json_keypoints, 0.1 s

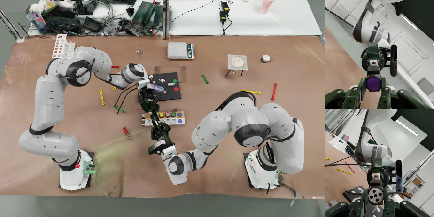R 193 70 167, 92 38 9, 21 -67 71, 29. L 217 80 167, -96 -29 -1, -21 67 71, 29. Camera -300 28 1286, 45 0 -89, 0 -100 0
{"right": {"points": [82.4, 25.1, 155.8, 187.9, 87.0, 149.2, 198.0, 53.8, 184.0]}, "left": {"points": [331.4, 115.0, 168.5, 211.6, 96.2, 184.8, 222.0, 63.4, 150.0]}}

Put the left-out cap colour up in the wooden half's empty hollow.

{"right": {"points": [82.4, 25.1, 155.8, 190.3, 79.0, 157.6, 195.6, 61.8, 175.7]}, "left": {"points": [331.4, 115.0, 168.5, 214.6, 86.5, 174.5, 218.9, 73.1, 160.3]}}
